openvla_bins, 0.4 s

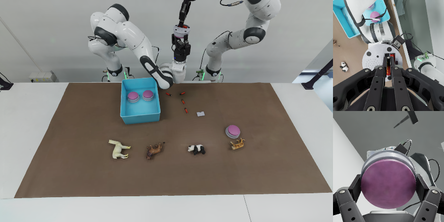R 76 -404 800, -3 -55 -83, 53 70 -48, 79. L 74 -435 783, -18 54 82, 28 -78 57, 10. Camera 891, 2 -58 -81

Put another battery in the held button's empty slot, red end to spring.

128 128 128 128 128 128 115 128 128 128 127 128 128 72
